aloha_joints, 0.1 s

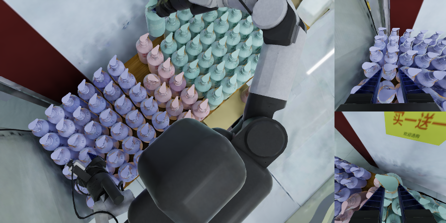R joints 75 -139 -58 -77 31 -22 51, 570 -376 368, 65 25 -72, 36 -93 1, 33. L joints 20 33 -22 -145 -16 64 46, 330 240 260, 80 7 -59, 9 -100 0, 49. Camera 119 -17 1230, 12 -12 -99, -69 -72 0
[0.343, 0.568, -0.377, -2.532, -0.288, 1.122, 0.805, 0.48, 1.314, -2.418, -1.012, -1.343, 0.535, -0.389, 0.893, 0.32]

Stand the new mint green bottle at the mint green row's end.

[0.343, 0.568, -0.377, -2.532, -0.288, 1.122, 0.805, 0.49, 1.451, -2.460, -1.084, -1.305, 0.482, -0.337, 0.813, 0.00]
